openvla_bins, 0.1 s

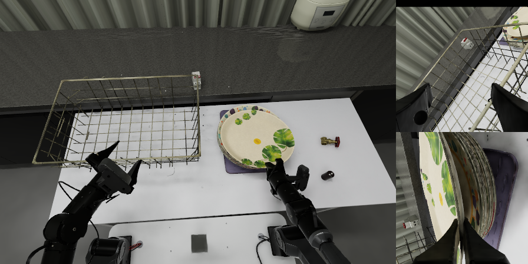R 269 126 784, -10 -44 89, 4 89 45, 3. L -203 66 588, 34 -64 69, 60 71 36, 78. Camera 865, 0 -47 -88

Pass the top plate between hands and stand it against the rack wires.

127 119 120 131 125 131 0 130 124 127 129 127 131 182
